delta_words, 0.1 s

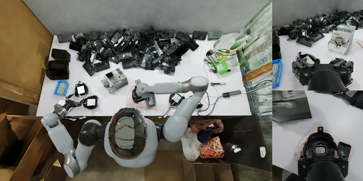R 20 1183 341, -8 98 18, 93 1 36, 61. L -485 1128 308, 33 57 75, 92 1 -40, 102. Camera 1302, 0 95 30, 100 0 0

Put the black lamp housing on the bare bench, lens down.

R right 28 up 6 away 20 cw 3 close 41
